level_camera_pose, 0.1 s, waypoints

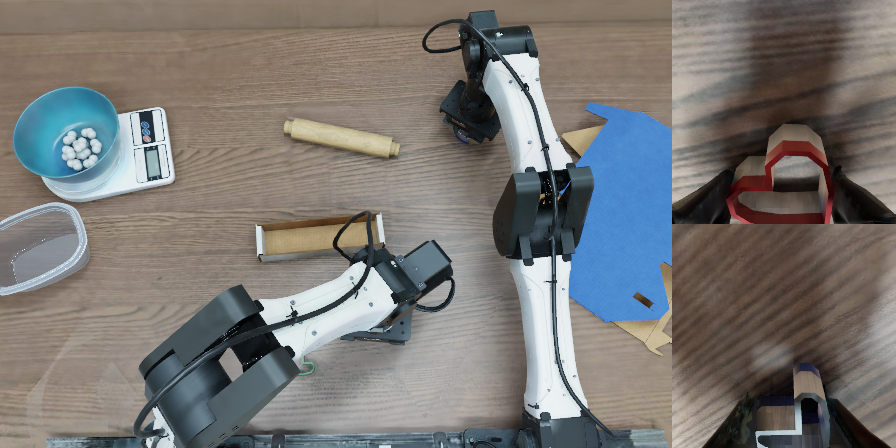R 219 885 506, -1 100 5, 81 4 -58, 28. L 45 884 164, -1 100 -2, 100 1 -9, 40. Camera 900, -1 93 36, 100 1 0
R555721377499600505581504442028 L511721291499600498600501491040

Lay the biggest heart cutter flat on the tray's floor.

R555720376499600506581504442023 L511720291498600498600501491035
